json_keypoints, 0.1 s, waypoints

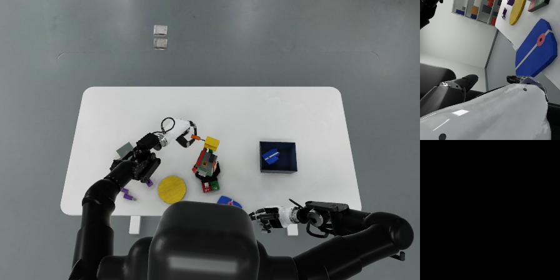R 194 -162 83, 1 100 -8, 29 -8 -95, 39, tips -19 114 202, -18 176 219, -32 110 174, -53 115 167, -72 125 156. L 514 29 98, -12 -73 -68, 93 -32 18, 13, tips 30 117 189, 33 168 199, 39 126 149, 60 131 142, 82 135 135. Camera 15 -40 1221, 40 1 -92, -2 -100 -2
{"right": {"points": [192.4, -281.4, 93.3, 185.0, -159.4, 111.7, 202.5, -164.2, 55.2], "thumb": [-18.7, 113.6, 202.1], "index": [-18.3, 176.1, 219.5], "middle": [-31.6, 109.7, 174.1], "ring": [-52.9, 115.2, 167.2], "little": [-72.0, 125.0, 156.4]}, "left": {"points": [528.5, 116.3, 179.4, 529.4, 23.6, 101.3, 498.7, 34.3, 95.4], "thumb": [30.3, 117.2, 189.4], "index": [32.8, 168.1, 199.1], "middle": [38.7, 126.3, 148.5], "ring": [60.3, 130.7, 141.8], "little": [81.5, 134.5, 135.4]}}

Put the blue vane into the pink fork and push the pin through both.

{"right": {"points": [167.2, -270.5, 61.9, 176.9, -149.7, 86.0, 187.6, -153.5, 27.8], "thumb": [-18.8, 114.4, 201.7], "index": [-18.5, 175.0, 219.6], "middle": [-31.6, 109.7, 174.0], "ring": [-52.9, 115.2, 167.1]}, "left": {"points": [528.2, 115.3, 179.2, 522.6, 25.5, 99.2, 504.0, 32.0, 95.8], "thumb": [30.3, 117.0, 189.5], "index": [32.8, 168.2, 199.1]}}
